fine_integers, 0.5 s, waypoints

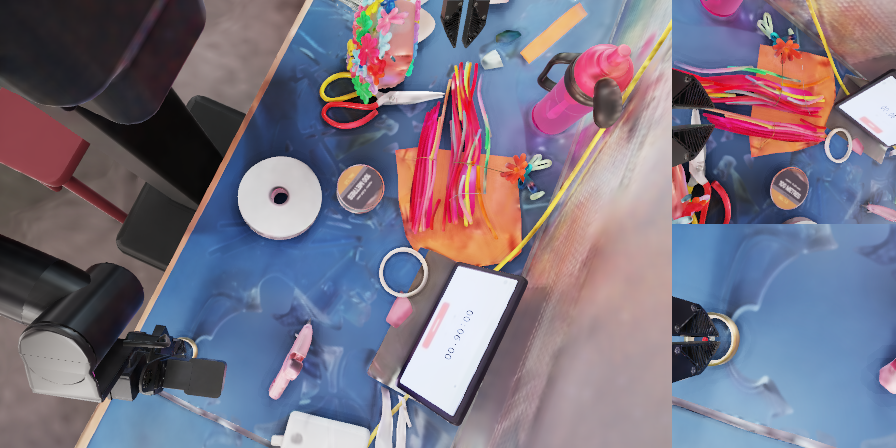R 78 -355 28, 0 0 -100, 28 -96 0, 3. L 294 291 185, 24 -51 -82, -90 -43 0, 14. Camera 296 -177 875, -8 16 -98, 91 42 0
7829,-35464,2758,31087,4523,-52,346,29382,29139,18453,23063,-14585,7186,1411

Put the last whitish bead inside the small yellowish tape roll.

7916,-35540,2526,30989,4592,-26,0,29382,29152,18455,23070,-14575,7191,1505
